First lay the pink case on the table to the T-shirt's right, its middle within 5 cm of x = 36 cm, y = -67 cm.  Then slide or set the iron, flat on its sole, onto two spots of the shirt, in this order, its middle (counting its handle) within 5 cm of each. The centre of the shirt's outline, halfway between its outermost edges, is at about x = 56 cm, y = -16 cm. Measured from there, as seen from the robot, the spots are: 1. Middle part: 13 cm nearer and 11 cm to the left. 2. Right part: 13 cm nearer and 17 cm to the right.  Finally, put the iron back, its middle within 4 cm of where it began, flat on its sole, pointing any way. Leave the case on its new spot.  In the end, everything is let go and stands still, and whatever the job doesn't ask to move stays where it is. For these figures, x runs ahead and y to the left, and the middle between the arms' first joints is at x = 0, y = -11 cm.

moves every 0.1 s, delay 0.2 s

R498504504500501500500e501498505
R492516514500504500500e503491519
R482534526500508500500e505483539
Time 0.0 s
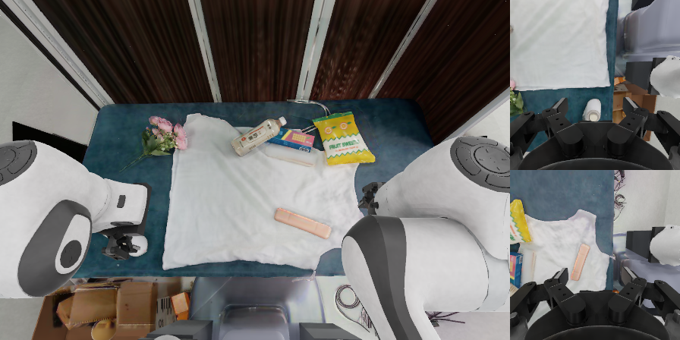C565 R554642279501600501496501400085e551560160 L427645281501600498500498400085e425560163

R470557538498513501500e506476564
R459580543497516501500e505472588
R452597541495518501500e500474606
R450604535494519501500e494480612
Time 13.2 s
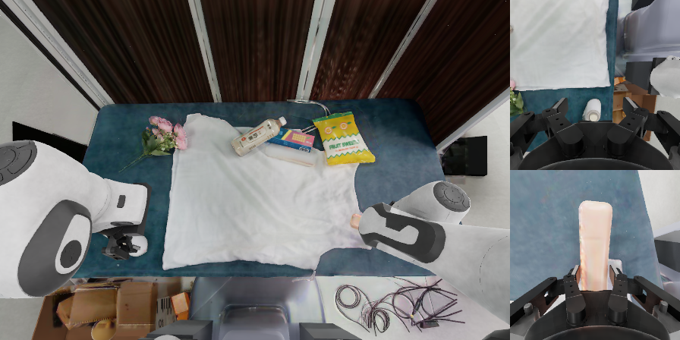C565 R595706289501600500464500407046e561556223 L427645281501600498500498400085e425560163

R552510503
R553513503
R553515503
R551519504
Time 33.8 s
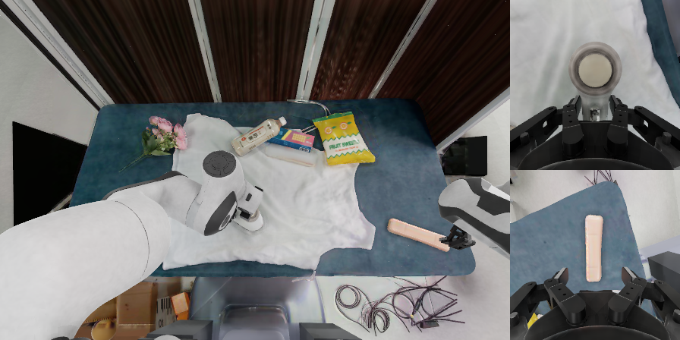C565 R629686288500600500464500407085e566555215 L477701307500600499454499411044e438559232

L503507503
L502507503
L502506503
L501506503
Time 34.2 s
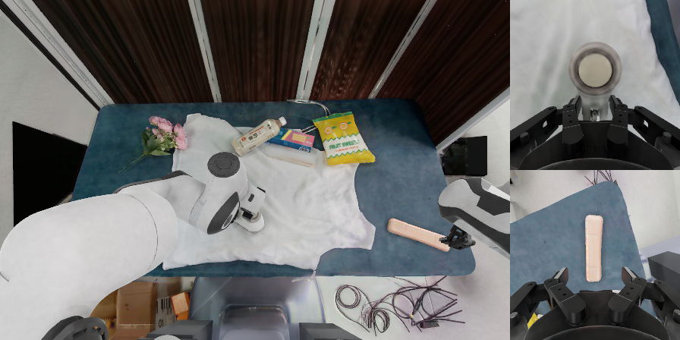C565 R629686288500600500464500407085e566555215 L478704307500600498454498411044e438560235

L501505503
L501503503
L501503503
L501503503
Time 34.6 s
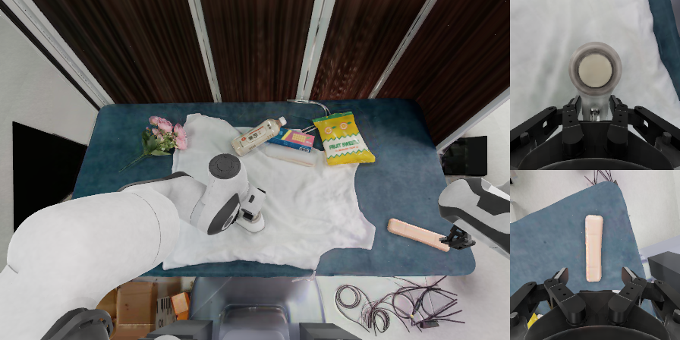C565 R629686288500600500464500407085e566555215 L479706307500600498454498411044e439561236

L501503503
L500503502
L500503501
L499503500
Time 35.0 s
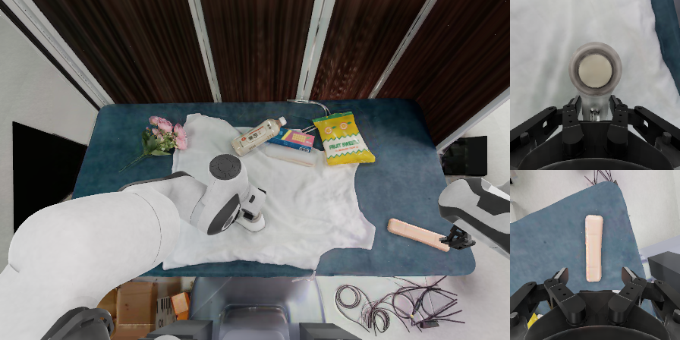C565 R629686288500600500464500407085e566555215 L479706307500600499453499412044e439561237

L499503499
L499503499
L499503499
L499503499
L499503499
L499503499
L499503499
L499497499
L499491499
L504482499
L509474499
L523471499
L537468498
L548469496
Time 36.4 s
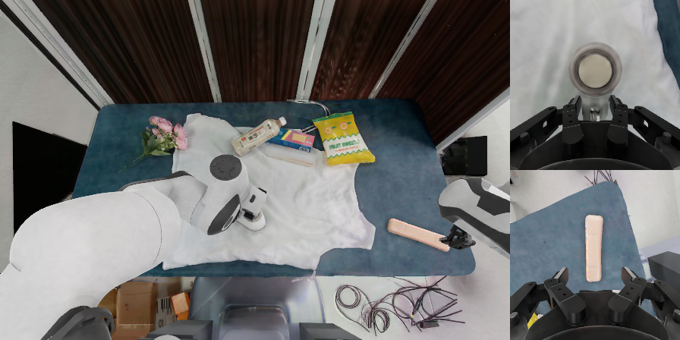C565 R629686288500600500464500407085e566555215 L480706308500600500453500412044e439561237

L553472495
L554477496
L552482498
L550486500
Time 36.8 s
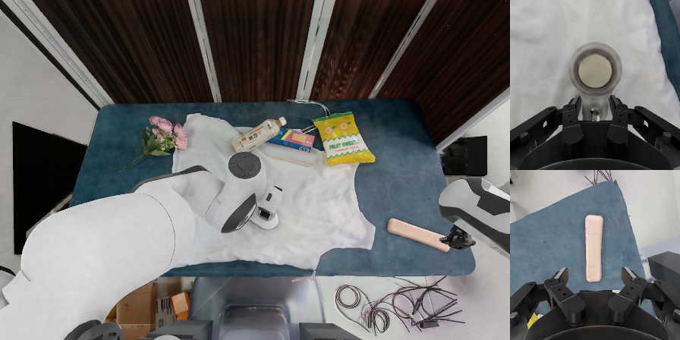C565 R629686288500600500464500407085e566555215 L494701307501600501454501411044e443562236

L549487501
L550487502
L551486502
L552485502
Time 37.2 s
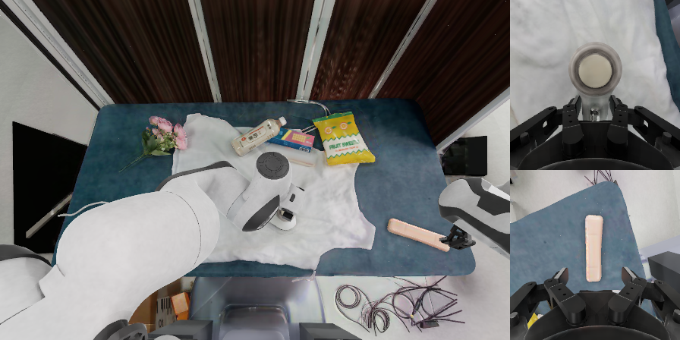C565 R629686288500600500464500407085e566555215 L508701307501600501454501411044e448564239

L552484502
L552483501
L552483501
L552483501
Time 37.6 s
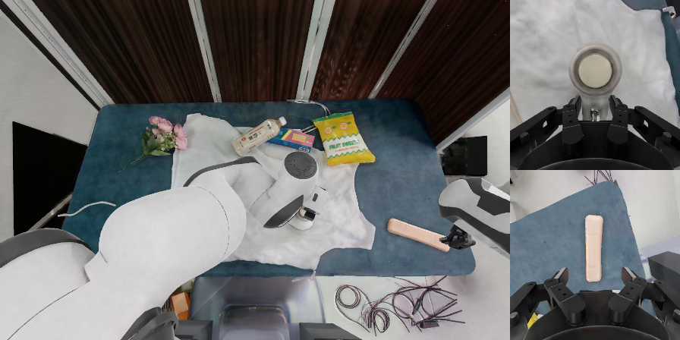C565 R629686288500600500464500407085e566555215 L521702307501600501454501411044e453568242

L552484502
L550486502
L545487503
L538487503
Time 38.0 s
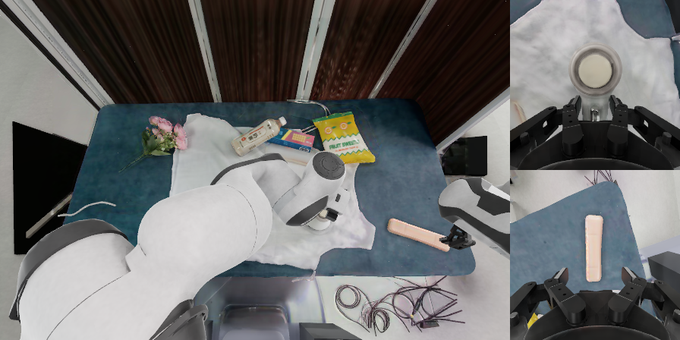C565 R629686288500600500464500407085e566555215 L537703306501600501454501411044e460574245

L528490503
L519492503
L513492503
L509489503
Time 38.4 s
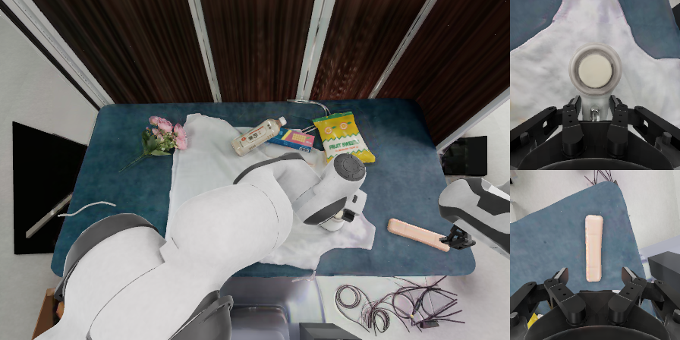C565 R629686288500600500464500407085e566555215 L546706306501600500454501411045e464579247

L507492502
L506495501
L506498501
L506500501
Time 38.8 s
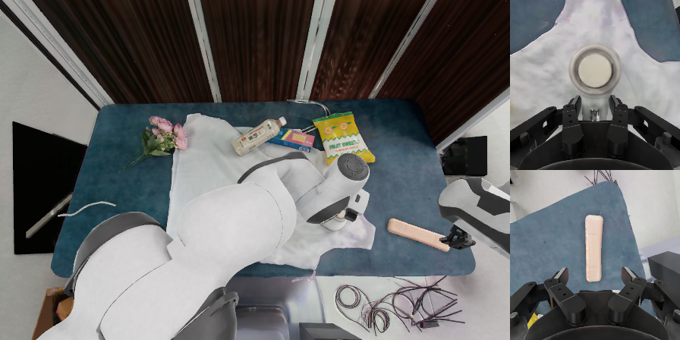C565 R629686288500600500464500407085e566555215 L547706307501600500454500411044e465580248

L506502501
L506504501
L506504501
L506504501
L506504501
L506504501
L506504501
L506504501
L506504501
L506504501
L506504501
L506504501
L506504501
L506504501
L506504501
L506498501
L506492501
L502482500
L498473500
L484468498
L470464497
L456463494
L446462491
L441464487
L441466485499503499490
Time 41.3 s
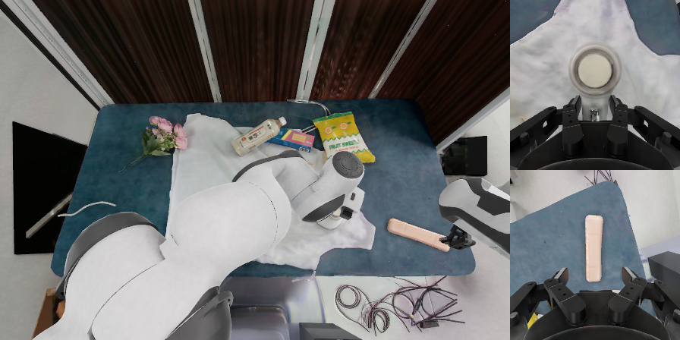C565 R629686288500600500464500407085e566555215 L540705308499600500455500411044e462577247

L443469483499503498490
L445471482499503498490
L446472482499502498490
L446472482499502498490
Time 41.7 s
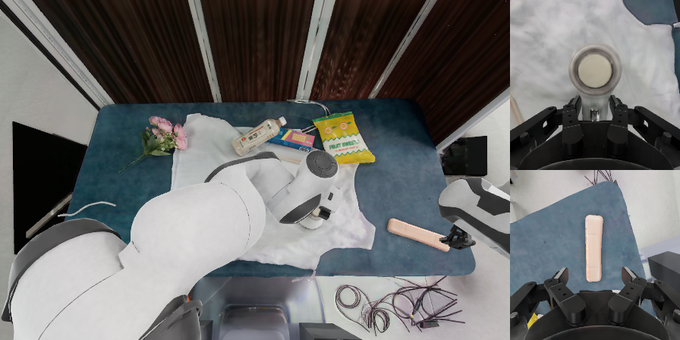C565 R629686288500600500464500407085e566555215 L524704307498600500455499411044e455571244

L446472483500502498490
L446472484500502498490
L446473484500502498490
L446474484500502498490
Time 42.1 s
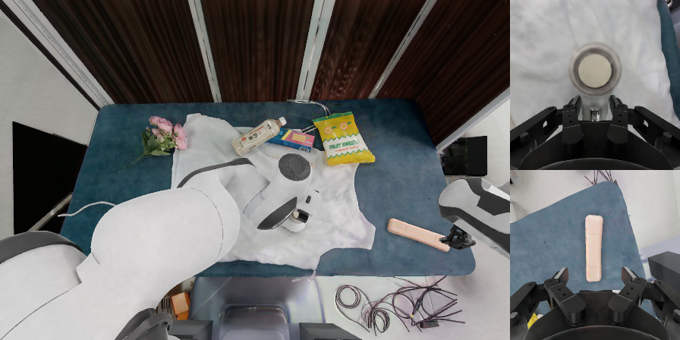C565 R629686288500600500464500407085e566555215 L512703305498600500455499411044e450566240

L446474484500502498490
L446475484500502498490
L446475485
L447476485501502498490
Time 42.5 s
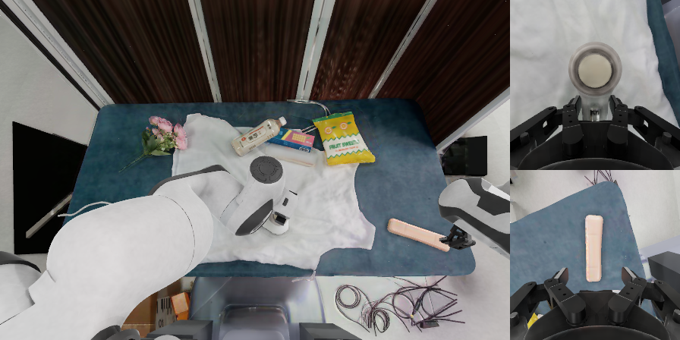C565 R629686288500600500464500407085e566555215 L495702303498600499454498411044e444562235

L447477485501502498490
L447477485
L447478485
L448478485
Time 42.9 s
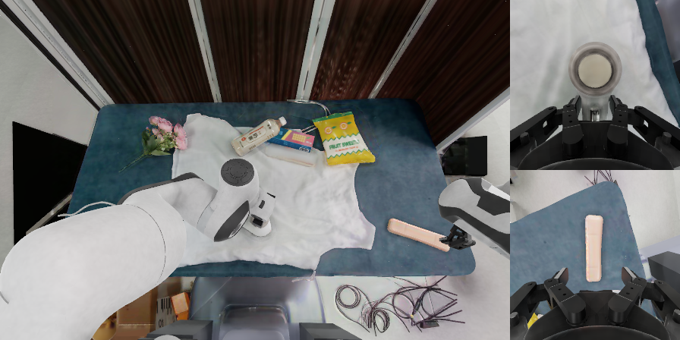C565 R629686288500600500464500407085e566555215 L482702302498600499454498411044e440559231

L448478485
L449478485
L449479485
L449479485501501498490
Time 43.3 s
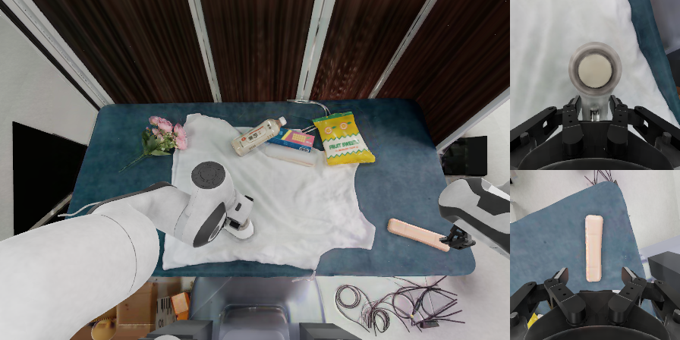C565 R629686288500600500464500407085e566555215 L467702300498600499454498411044e436556227

L450480485501501498490
L450481485501501497490
L451481485502502497490
L451481485502502497490
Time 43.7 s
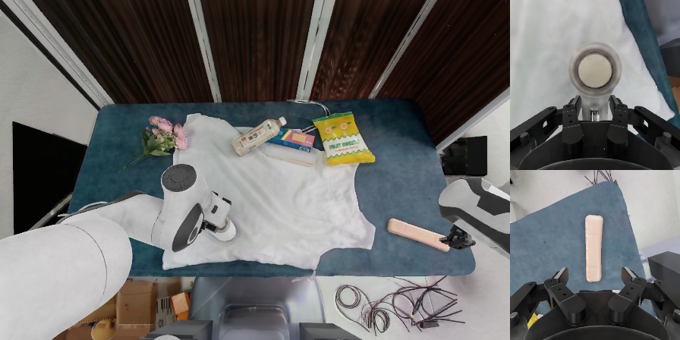C565 R629686288500600500464500407085e566555215 L450701298498600498454497411044e431555223

L452481485502502498490
L453481485502501498490
L453482486502501498490
L453482486502502498490
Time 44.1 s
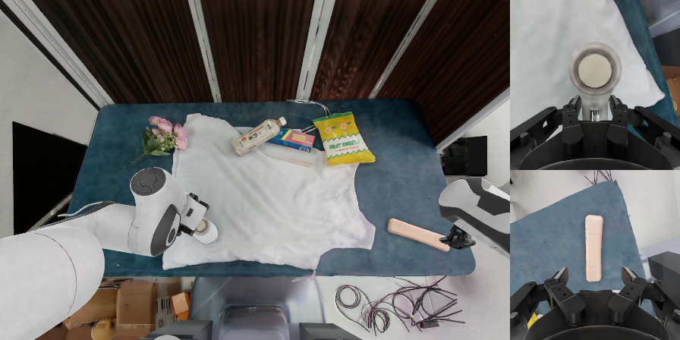C565 R629686288500600500464500407085e566555215 L437701297498600498454497411044e428554220

L453483486502502498490
L453483486502502498490
L454483486502503498490
L454483487502503498490
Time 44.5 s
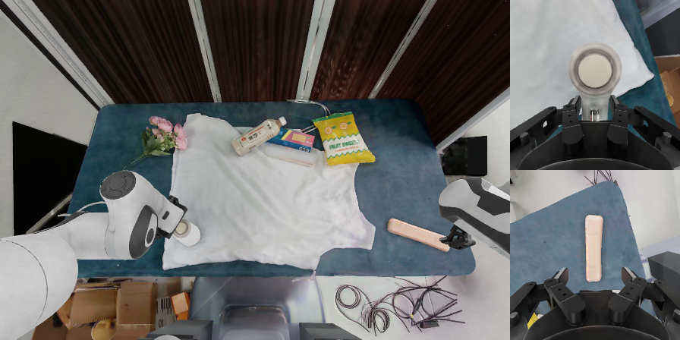C565 R629686288500600500464500407085e566555215 L423701295498600498455498411044e425553218

L454483487502503498490
L455483487502503499490
L455483488502503499490
L455484489502503499490
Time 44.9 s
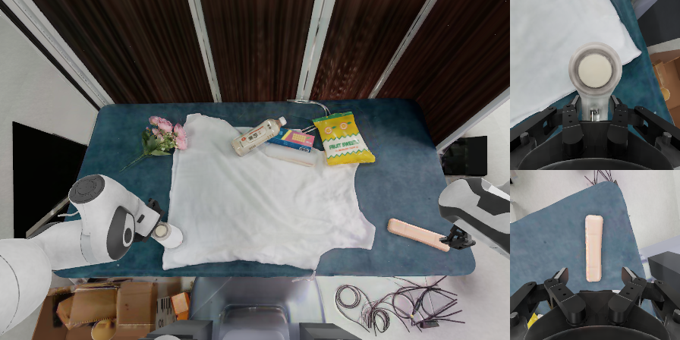C565 R629686288500600500464500407085e566555215 L408700293499600498455498411044e422553217

L455485491502503499490
L454486492502503499490
L456490494501503499490
L461493496501503499490
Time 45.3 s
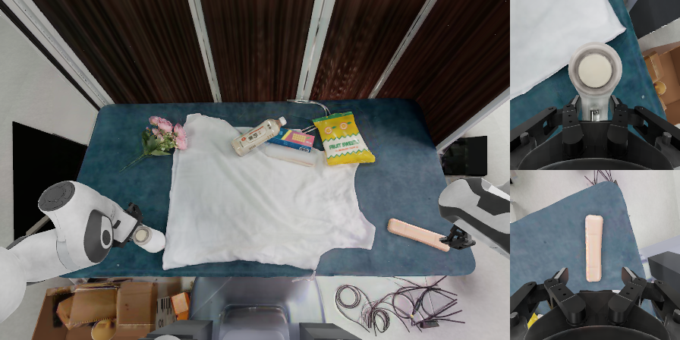C565 R629686288500600500464500407085e566555215 L392700290499600499456498410044e419553217

L469497498501503499490
L478503500500503498490
L486507502500503498490
L492508503500503498490
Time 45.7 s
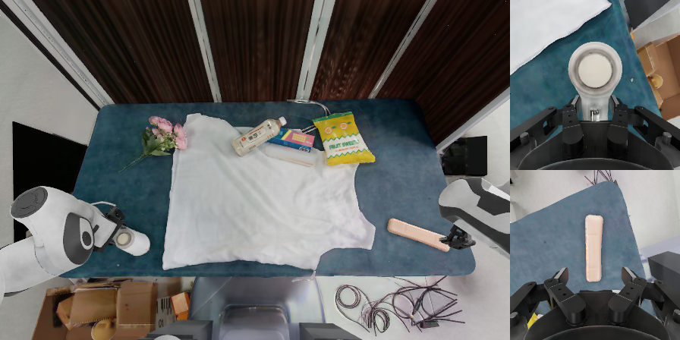C565 R629686288500600500464500407085e566555215 L381700288498600499455499411044e417554218

L496506504501502497490
L498504504501502497490
L500502503501502497490
L501501504502502497490
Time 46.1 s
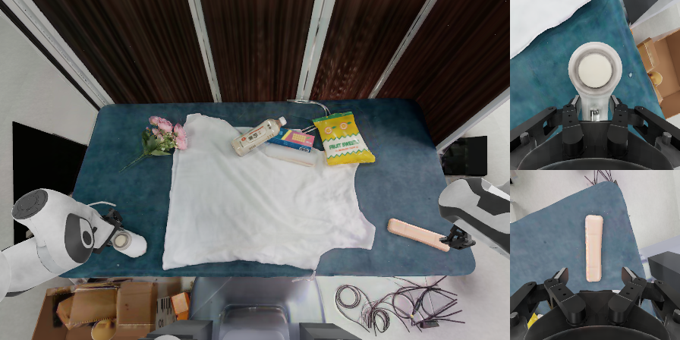C565 R629686288500600500464500407085e566555215 L378705288498600498454497411044e415555223

L502500504502501497490
L503500503502501497490
L503502503501501497490
L503502502501502497490
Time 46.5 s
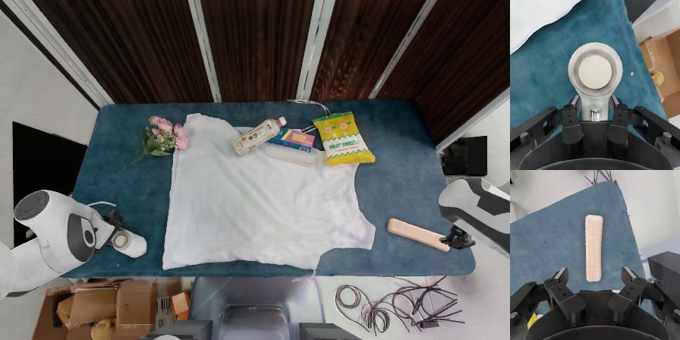C565 R629686288500600500464500407085e566555215 L378706288498600499454498411044e415556225

L504502502501502497490
L504502502
L504502502
L504502502
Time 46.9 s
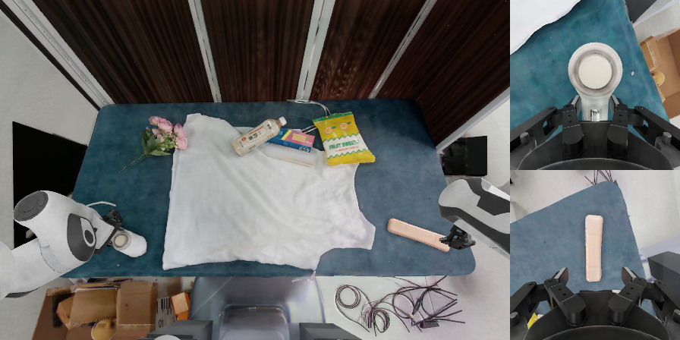C565 R629686288500600500464500407085e566555215 L377706288498600499454498411044e415556225

L504502502
L504502502
L504502501
L504501501
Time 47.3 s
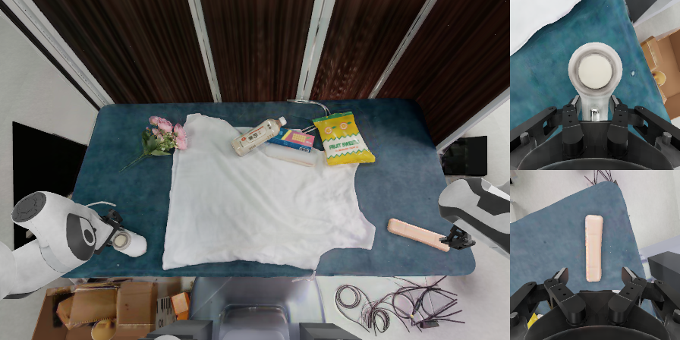C565 R629686288500600500464500407085e566555215 L377706288499600500454500411044e415556225

L504501501
L504501501
L504501501
L503501500
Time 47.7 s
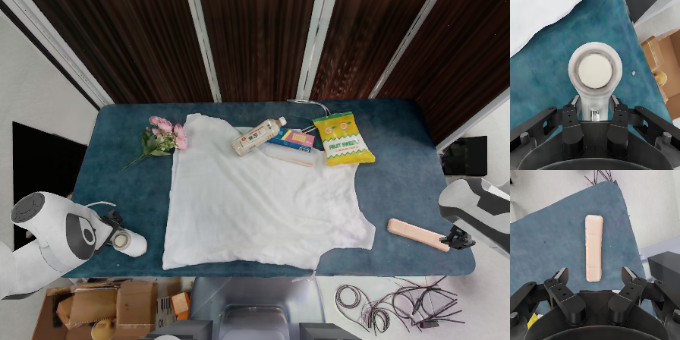C565 R629686288500600500464500407085e566555215 L378706288500600500453500412044e415556225

L502501499
L502501499
L502501499
L502501499
L502501498
L502501498
L502501499
L502501499
L502501499
L502501499499500500540
L502501498499500500540
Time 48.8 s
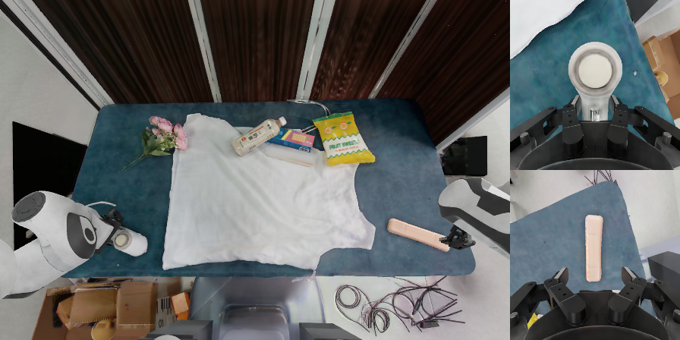C565 R629686288500600500464500407085e566555215 L378706289500600501453500412044e415556225

L502500498499500500540
L501499499499499500533
L498488499500499500521
L497477500500498500508
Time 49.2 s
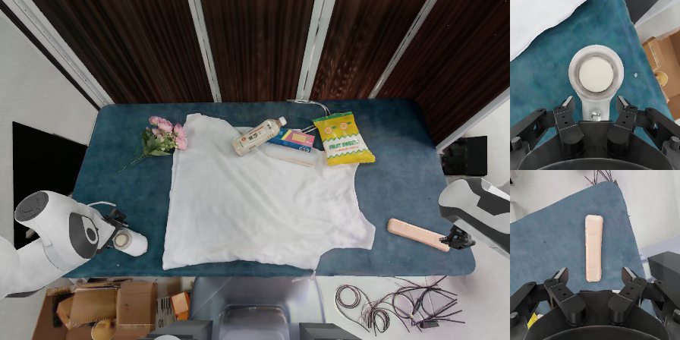C565 R629686288500600500464500407085e566555215 L379707289500600500452500412071e415556226

L497463498
L498450496
L498440494
L499435492
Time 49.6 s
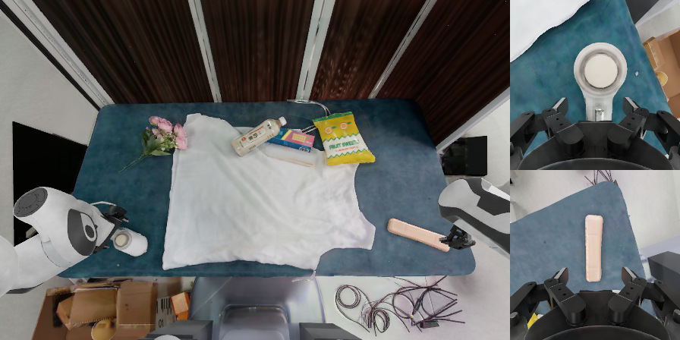C565 R629686288500600500464500407085e566555215 L379705290501600499452499412085e415556224

L499435490
L499437488
L498444487
L497450487
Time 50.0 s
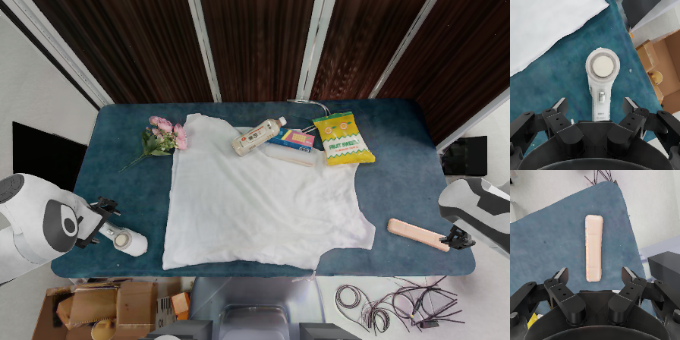C565 R629686288500600500464500407085e566555215 L379690292501600499452500412085e418553212

L497465487
L497478487
L497487487
L497492487
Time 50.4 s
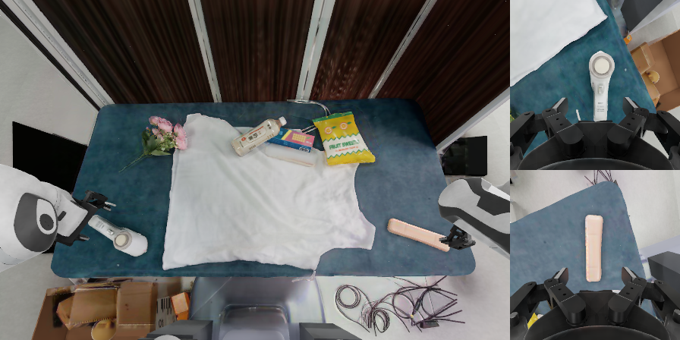C565 R629686288500600500464500407085e566555215 L379678292502600500452501412085e420551201

L497494488
L499495491
L501496493
L502499495
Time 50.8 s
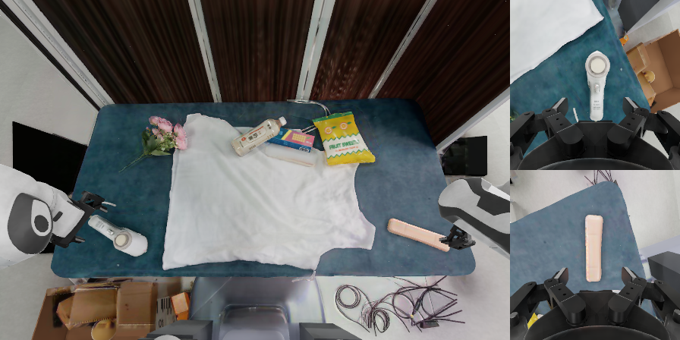C565 R629686288500600500464500407085e566555215 L378676290500600499453499412085e421551199

L502500497
hold
hold
L499501502
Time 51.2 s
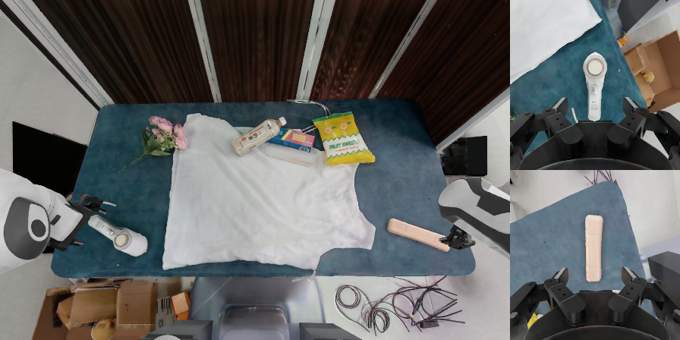C565 R629686288500600500464500407085e566555215 L379675288500600499453499412085e421551196

L499501503
L499501503
L499501503
L499501503
L499501503
L499501503
L499501503
L499501503
L499501503
L499501503
L499501502
L499501502
L499501501
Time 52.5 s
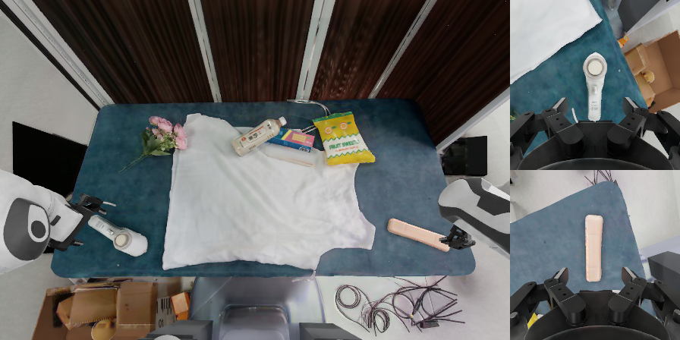C565 R629686288500600500464500407085e566555215 L379675288500600500453500412085e421551196

L499501501
hold
hold
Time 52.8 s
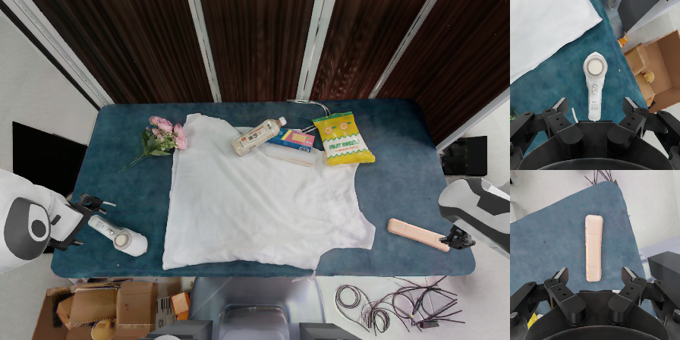C565 R629686288500600500464500407085e566555215 L378675288500600500453500412085e421551196

done
